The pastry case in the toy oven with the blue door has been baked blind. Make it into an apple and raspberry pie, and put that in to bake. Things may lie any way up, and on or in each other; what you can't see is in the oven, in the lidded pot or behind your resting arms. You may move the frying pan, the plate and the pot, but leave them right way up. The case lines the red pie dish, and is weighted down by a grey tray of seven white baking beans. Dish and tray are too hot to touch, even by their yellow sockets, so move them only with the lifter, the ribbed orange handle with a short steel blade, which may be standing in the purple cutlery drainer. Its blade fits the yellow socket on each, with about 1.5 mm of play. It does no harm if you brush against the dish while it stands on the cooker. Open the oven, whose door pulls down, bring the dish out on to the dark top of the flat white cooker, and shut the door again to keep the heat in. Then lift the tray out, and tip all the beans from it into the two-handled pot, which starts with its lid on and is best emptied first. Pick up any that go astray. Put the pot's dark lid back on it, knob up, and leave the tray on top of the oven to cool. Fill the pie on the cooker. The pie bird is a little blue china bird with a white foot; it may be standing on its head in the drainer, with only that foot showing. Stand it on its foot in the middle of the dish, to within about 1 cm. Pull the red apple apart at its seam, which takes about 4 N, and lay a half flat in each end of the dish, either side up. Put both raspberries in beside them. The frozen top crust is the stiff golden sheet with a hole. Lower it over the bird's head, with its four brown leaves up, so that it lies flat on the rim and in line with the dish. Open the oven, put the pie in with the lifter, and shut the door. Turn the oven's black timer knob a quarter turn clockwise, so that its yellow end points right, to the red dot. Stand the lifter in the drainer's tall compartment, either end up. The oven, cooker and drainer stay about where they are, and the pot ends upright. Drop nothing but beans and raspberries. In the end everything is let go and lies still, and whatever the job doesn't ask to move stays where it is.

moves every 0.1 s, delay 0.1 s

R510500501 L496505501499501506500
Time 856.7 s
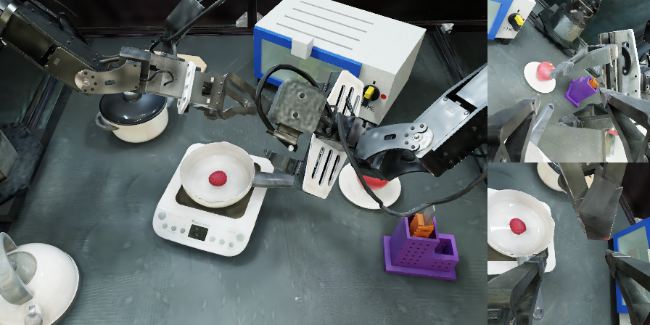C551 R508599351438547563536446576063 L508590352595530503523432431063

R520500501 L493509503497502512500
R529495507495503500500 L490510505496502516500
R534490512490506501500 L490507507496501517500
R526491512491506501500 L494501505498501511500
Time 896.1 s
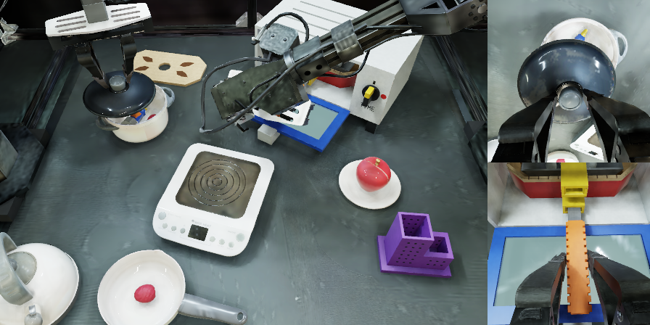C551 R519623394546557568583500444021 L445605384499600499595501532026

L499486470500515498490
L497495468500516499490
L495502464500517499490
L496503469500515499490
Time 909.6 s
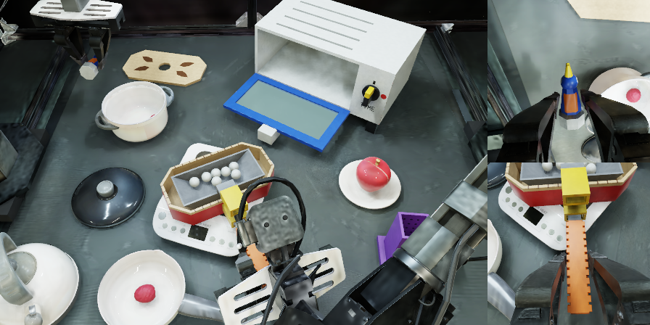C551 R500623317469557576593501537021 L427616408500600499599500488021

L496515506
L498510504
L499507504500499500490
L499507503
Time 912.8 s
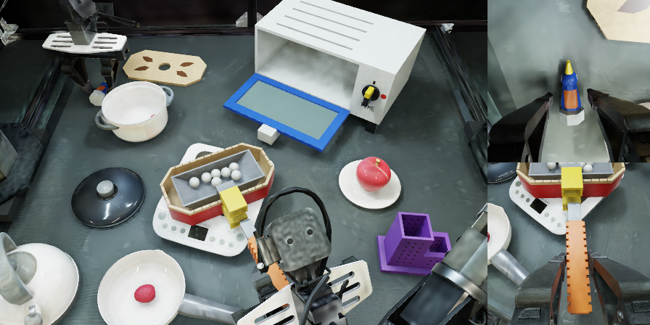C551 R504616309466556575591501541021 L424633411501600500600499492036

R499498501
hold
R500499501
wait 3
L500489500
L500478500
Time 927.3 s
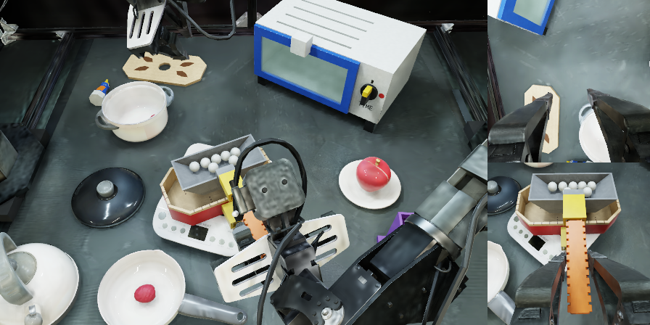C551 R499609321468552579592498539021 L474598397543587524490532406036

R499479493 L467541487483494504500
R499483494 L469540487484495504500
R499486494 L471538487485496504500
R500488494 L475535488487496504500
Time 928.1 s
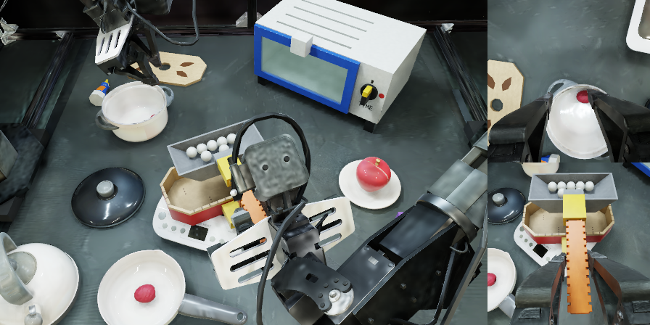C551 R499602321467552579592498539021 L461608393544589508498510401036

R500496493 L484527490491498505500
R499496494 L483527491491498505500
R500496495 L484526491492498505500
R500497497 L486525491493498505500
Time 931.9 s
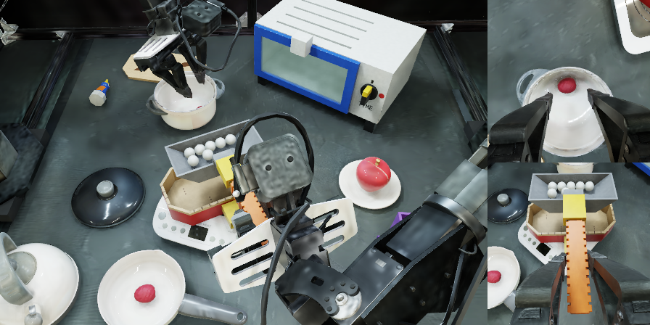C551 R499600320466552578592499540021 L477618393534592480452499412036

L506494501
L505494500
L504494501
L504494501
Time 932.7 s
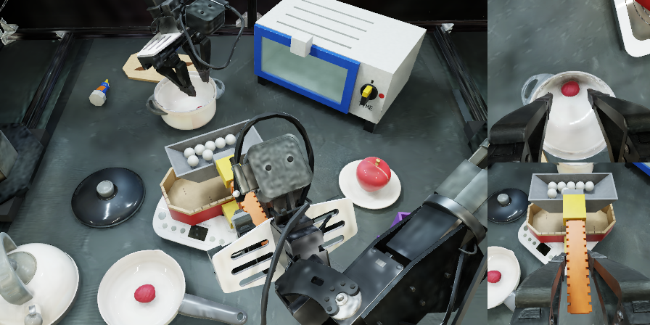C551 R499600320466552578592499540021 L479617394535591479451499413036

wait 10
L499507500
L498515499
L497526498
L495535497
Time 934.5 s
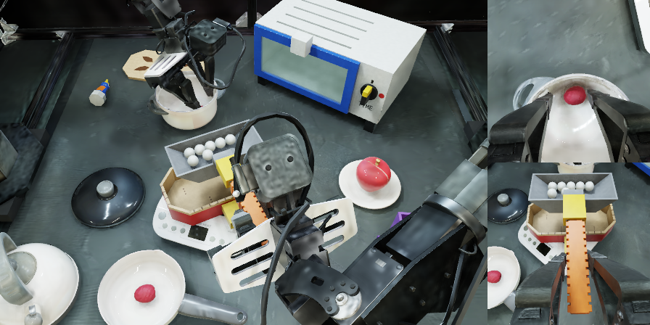C551 R499600320466552578592499540021 L480627394537591481451502413036

L494519496499499503500
L494513496
L494509496
L494509496
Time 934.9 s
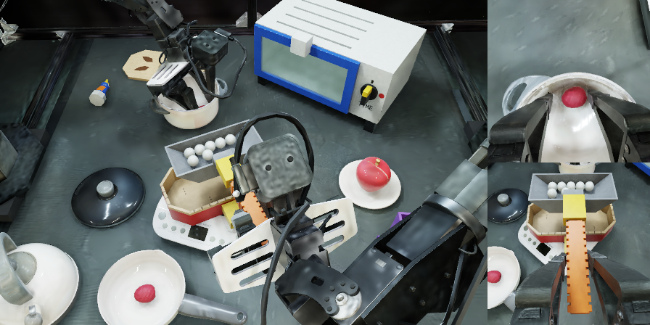C551 R499600320466552578592499540021 L480631394537591482452502413036

L494508496
L495506497
L497503498499501501476
L498502498499500501476
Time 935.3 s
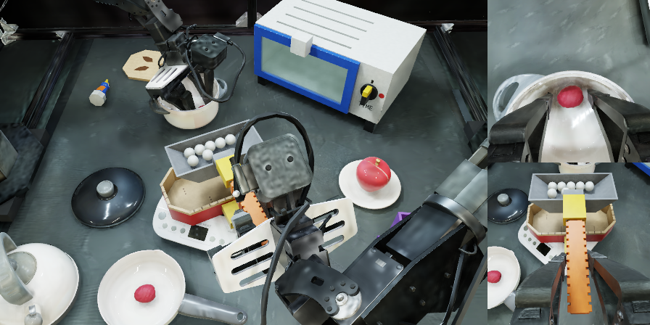C551 R499600320466552578592499540021 L479633394535592481451501413031

L499501500500500500486
L500500500500500500492
L500500500500500500492
L500500500500500500492
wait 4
L500488500
L500476500
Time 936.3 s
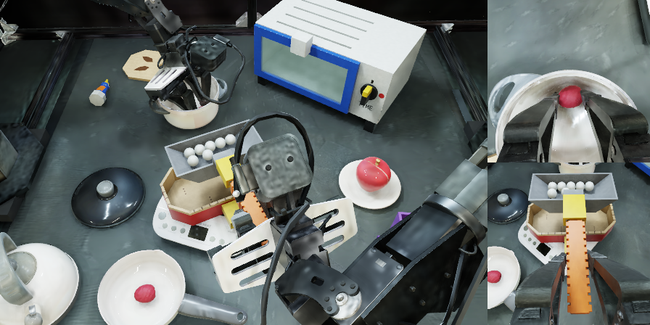C551 R499600320466552578592499540021 L478633393535592480451500413021

L502462501
L504454502
L505457503
R499501508500498500490 L501459495501499498490
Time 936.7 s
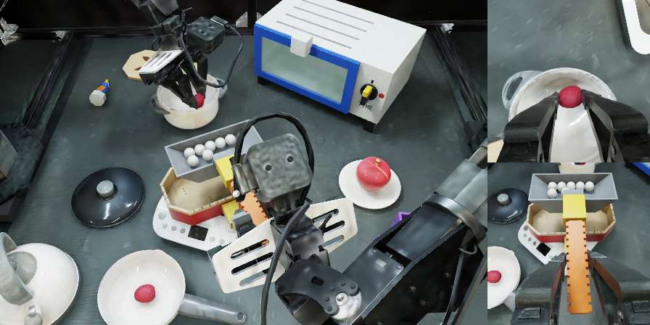C551 R499600320466552578592499540021 L477623393534592479451498413021

R499501516500497500490 L498459488501497498490
R500501520501496500490 L497460484501497498490
R500501529501496501490 L494463479501496498490
R500501535501496501490 L490467475501495499490
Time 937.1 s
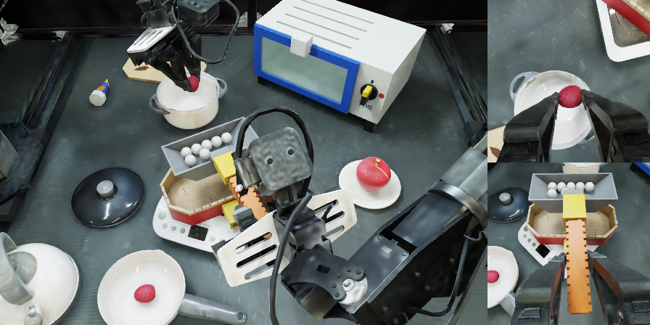C551 R499601323462552577589499545021 L476610388535592481454499411021

R500502539500495501490 L489468472501495499490
R500502531500496500490 L491478479
R500502531501496500490 L491478479500497500490
R501503533501495500490 L489477477500495500490
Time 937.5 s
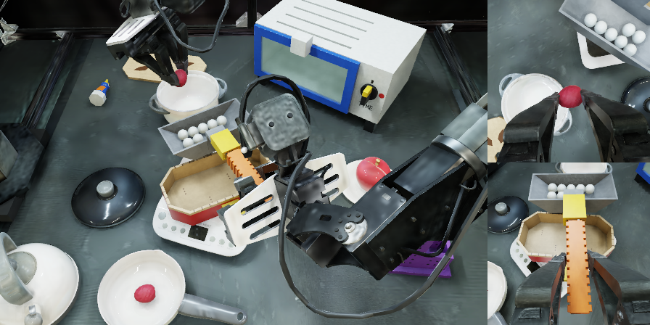C551 R498601333457551574586500550021 L473600380537591483459500409021

R501504537501494500490 L488472473500495500490
R501504530500497500490 L491480480
R502505533501496500490 L493485485501498500490
R502505537501494500490 L494486488501497500490
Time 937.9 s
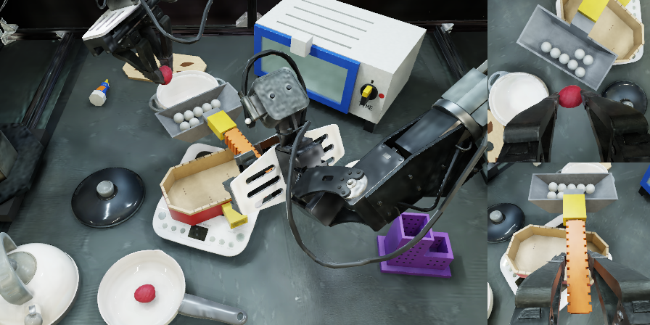C551 R498601343452550572583500556021 L470592372538591484464499407021

R502504538501494500490 L495487488
R501505542500495500490 L497491492
R502507543501494500490 L500496499
R502506538501494500490 L502498501
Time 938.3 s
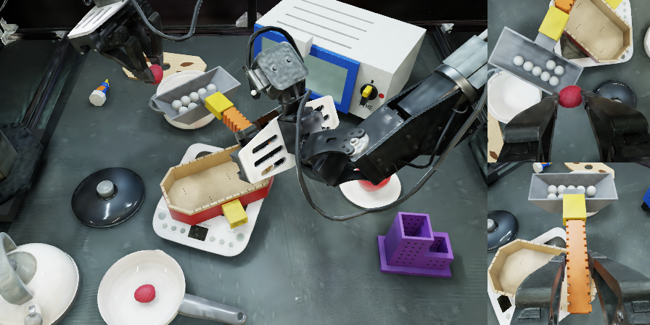C551 R497601354445549567578501563021 L467589368537592485465499406021

R503507540500494500490 L502498501
R503507541500493500490 L502498501
R504508539500494499490 L503498501
R504509538500495499490 L502498501
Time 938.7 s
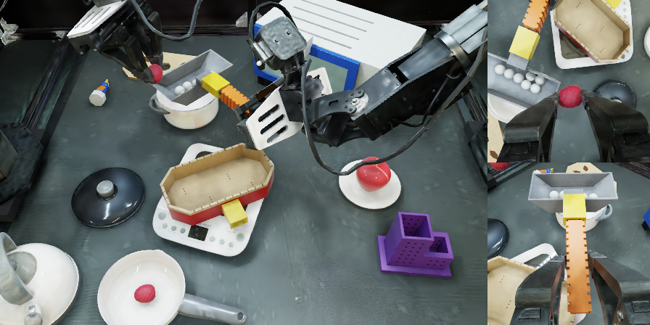C551 R496601367438548563572501570021 L467589368537592486465499406021

R504508533500495499490 L502498500
R504508529500496499490 L502498500
R504508524500497498490 L502499501
R504508519 L502499500
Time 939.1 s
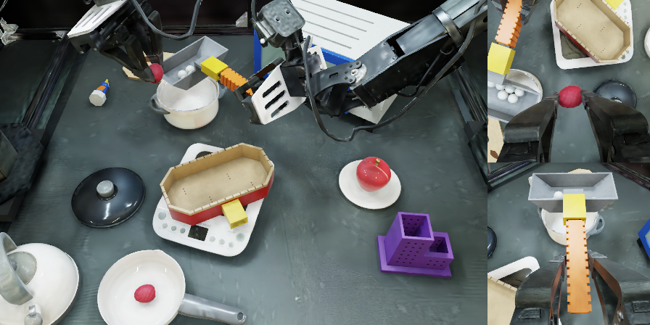C551 R496602377434547559567501574021 L468589368538592486466500406021

R504508516500499499490
R505508515499499499490
R505508513
R505507513499500499490
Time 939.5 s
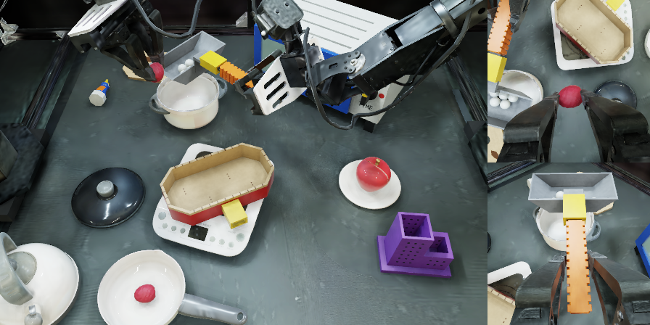C551 R496602382432546557564501577021 L468588368538591486466500406021

R505507513499500499490
R505508513500500499490
R505508511
R505507508
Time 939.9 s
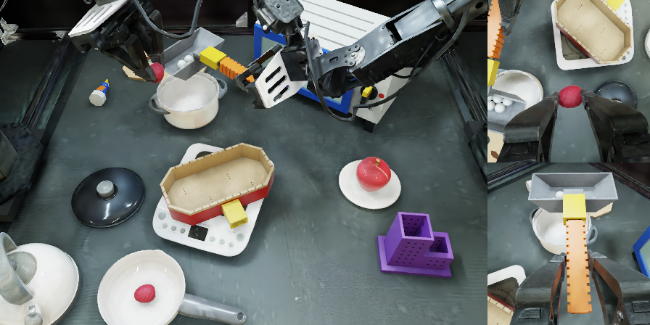C551 R496602385431546556563501578021 L468589368538591486466500406021

R505508505
R505508505
R506508505498502498490
R505508504
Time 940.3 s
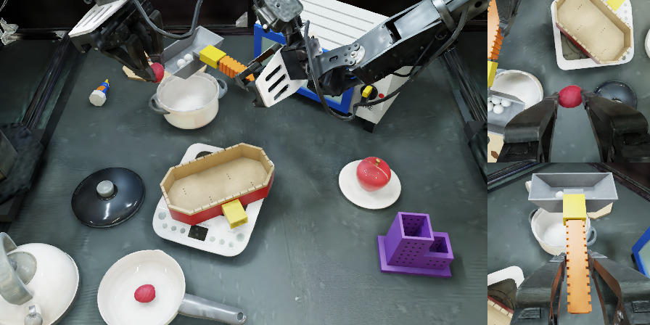C551 R496602385430546555562500578021 L468589368538591486466500406021

R506509505
R504506504
R503505502
R502504501
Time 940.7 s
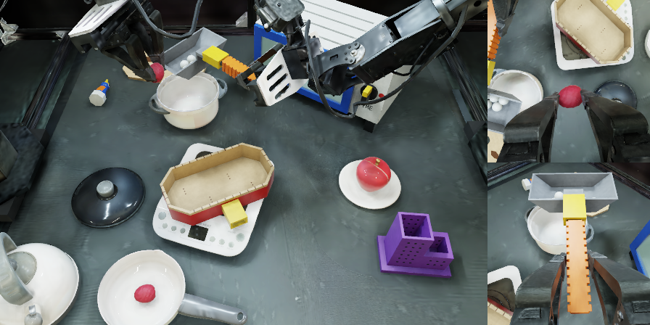C551 R497603386431547556563501577021 L468589368538591486466500406021

R501503500
R500502500
R500502500
R500503499
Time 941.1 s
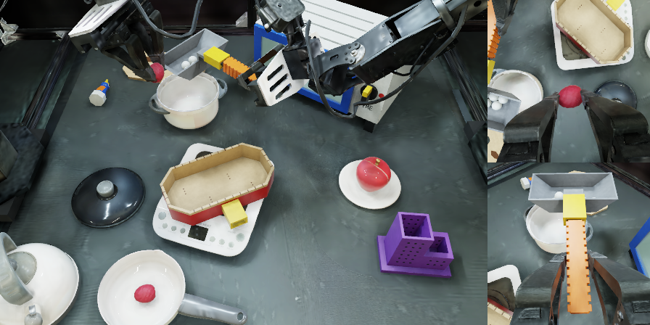C551 R497603386432547556564501577021 L468589368538591486466500406021

R500501500
R505505502501500497490
R510509503502500494490
R511507506506500491490
R510502508510501490490
R508500508512501490490
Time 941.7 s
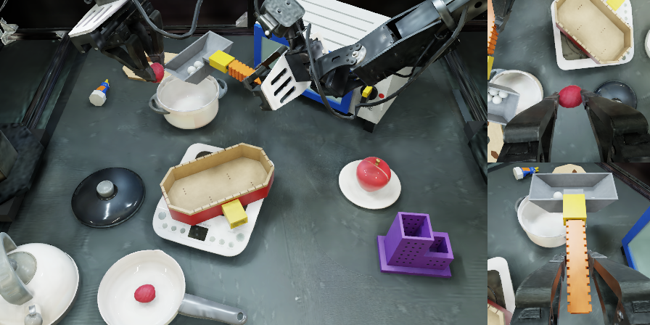C551 R500606388435550558563492577021 L468589368538591486466500406021

R506498506512501490490
R504498504512501490490
R501496502512501491490
R501497502512501491490
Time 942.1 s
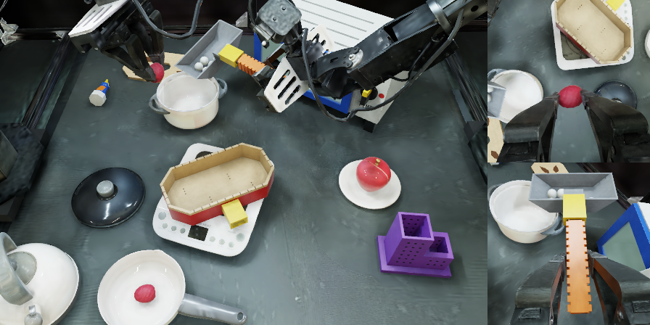C551 R504606392444548567562471573021 L468589368538591486466500406021

R500496501513500491490
R499496500513500491490
R498497498513500491490
R495498495512500491490
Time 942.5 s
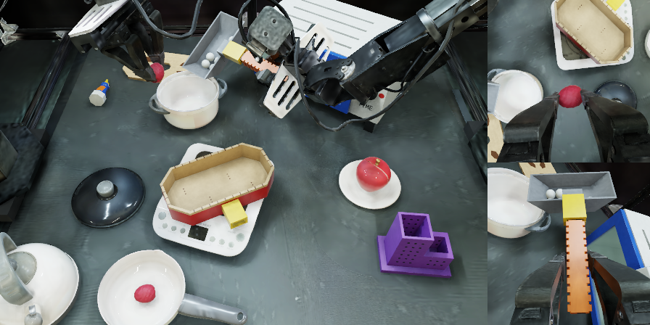C551 R506606394450544575558452566021 L468589368538591486466500406021

R493498492512500490490
R491496490512500491490
R490494488512500491490
R490492488513500491490
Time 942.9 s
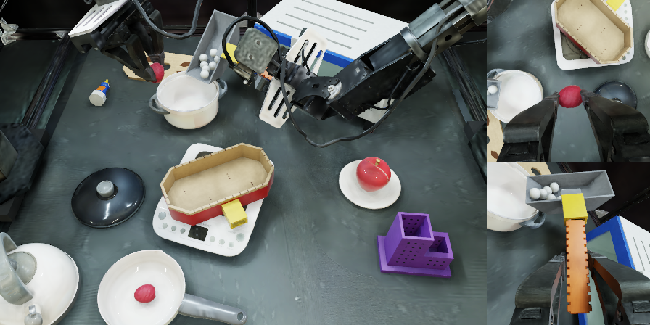C551 R505606394457538582551435557021 L468589368538591486466500406021

R489490488513501491490
R489489487513501492490
R488489486512500492490
R488489485512500491490
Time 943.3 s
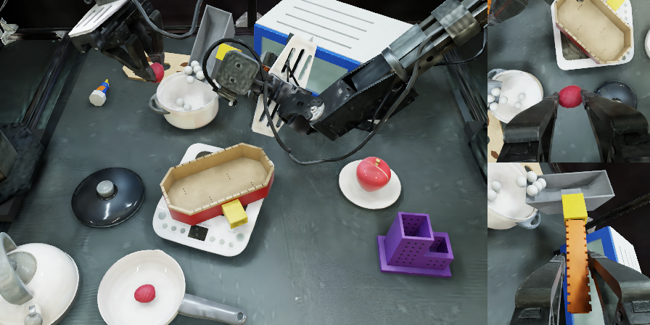C551 R503603391462529588542421545021 L468589368538591486466500406021

R489489487512500492490
R491492490508500495490
R492492490507500497490
R491493490507500496490
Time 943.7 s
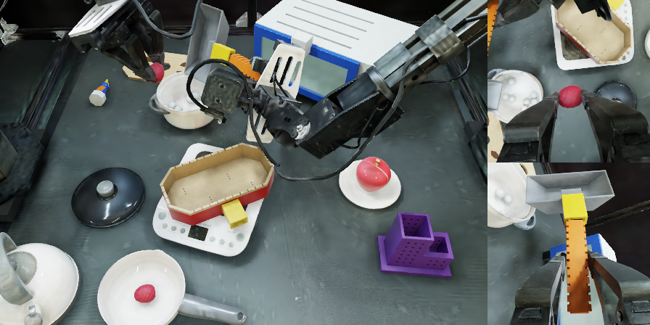C551 R501601389466522591533412534021 L468589368538591486466500406021

R491493489508499495490
R492493490506499498490
R492493490506499498490
R491492490507499497490
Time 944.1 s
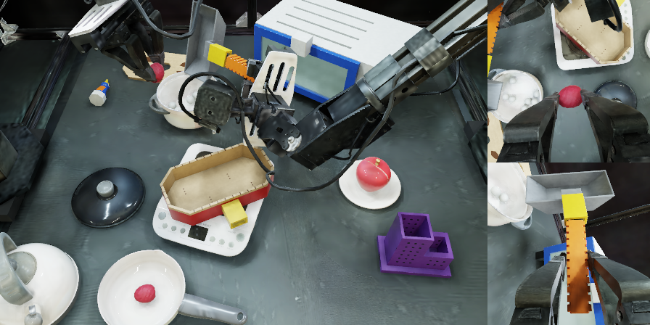C551 R500600387468517593527407526021 L468589368538591486466500406021

R491492489507499497490
R493493491504498499490
R494494493
R495494494
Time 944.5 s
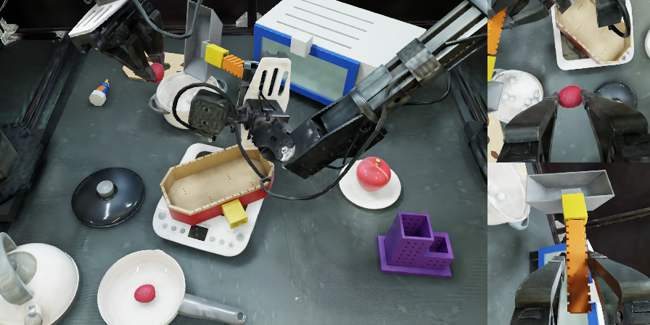C551 R499599386469513594522405521021 L468589368538591486466500406021

R495495495
R495495495
R495495495
R496496495
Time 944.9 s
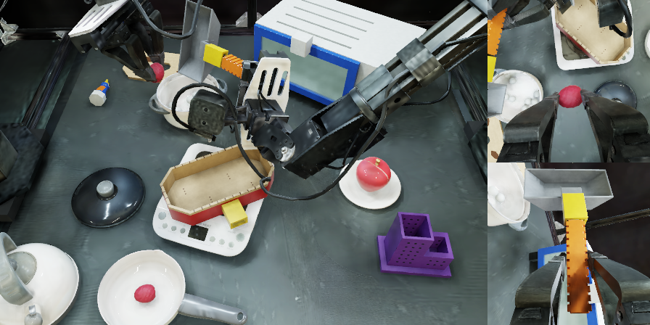C551 R498599385469513594522405521021 L468589368538591486466500406021

R497497496
R499498498
hold
hold
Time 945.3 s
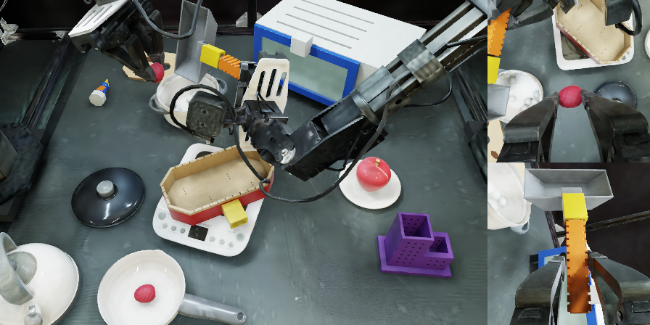C551 R498598384467512594523405521021 L468589368538591486466500406021

hold
R503500504496500505490
R506500507491500509490
R510499512486499512490
R513497515483500513490
R515502518482500514490
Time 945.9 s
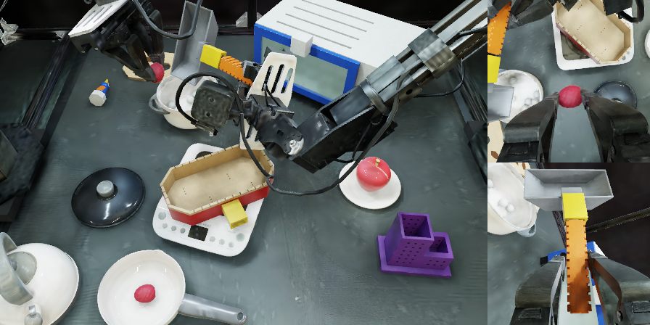C551 R498599385463519591533411532021 L468589368538591486466500406021

R515505518482500514490
R515509517482500514490
R514511516482500513490
R512507515482500513490
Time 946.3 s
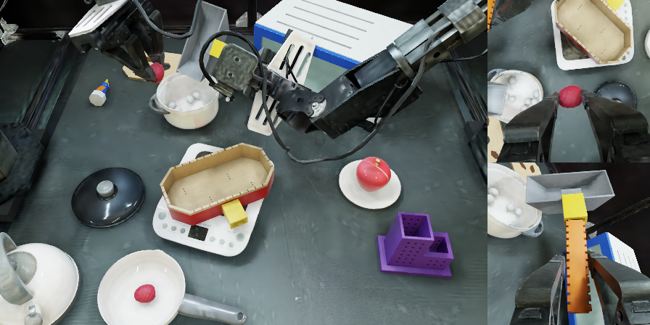C551 R501601389458532585547427550021 L468589368538591486466500406021

R511505513483499513490
R508502509483499514490
R505501505483499514490
R501502500482499513490
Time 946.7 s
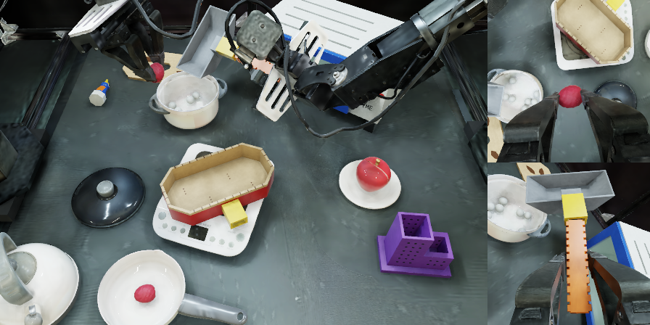C551 R503602392450541576557449564021 L468589368538591486466500406021

R498502497482499513490
R497504495483499513490 L505505493500504500490
R497505495483499513490 L510510485500509500490
R497501494484499513490 L517516476500515500490
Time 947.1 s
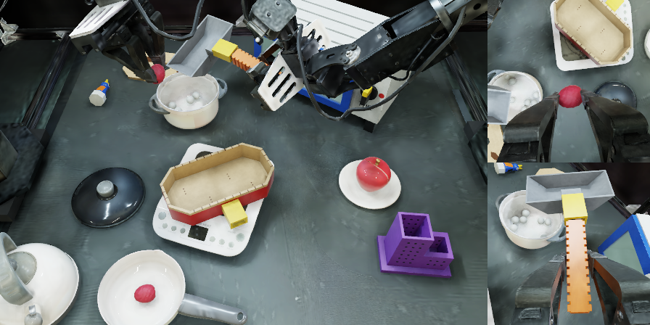C551 R501602389441547566563475574021 L469589367538591485464500407021

R498498495484500512490 L520519472500518500490
R500498497489500508490 L515514479500514500490
R507486501494502504490 L515513480500513500490
R515473504497505501490 L516514480500514500490
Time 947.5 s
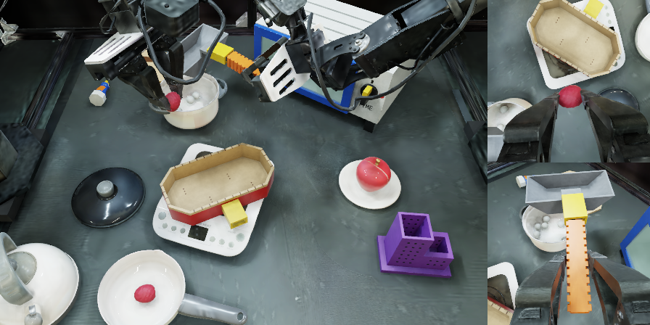C551 R499600387434549557564497576021 L474595359534592479447500415021

R517470505497506500490 L516514479500514500490
R519468505497508500490 L515513478500513500490
R519465504498509501490 L515513479500513500490
R520462504498509501490 L516513479500514499490
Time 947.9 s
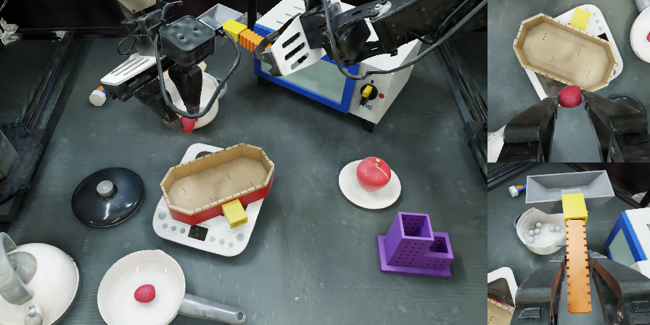C551 R505590389439550561570499571021 L480600352529592474434500425021

R513474501499506500490 L512508485500510499490
R515475501498507500490 L511508484499510500490
R519473502499509499490 L513510482499512500490
R523467503499510499490 L514513478500514500490
